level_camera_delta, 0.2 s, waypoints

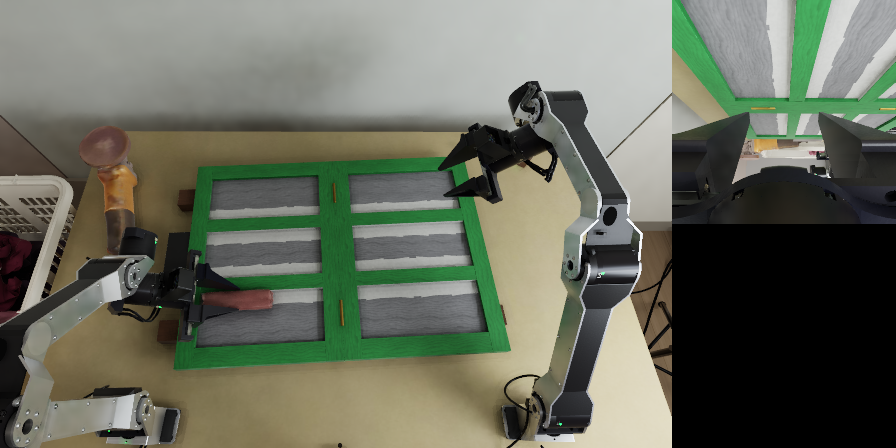R 223 658 430, -70 71 -4, 6 0 -100, 60. L -192 740 213, 82 56 5, -7 1 100, 38. Camera 810, 1 89 45, 100 -1 0

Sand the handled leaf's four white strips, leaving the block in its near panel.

R500500500500500500501 L514502499501501501462
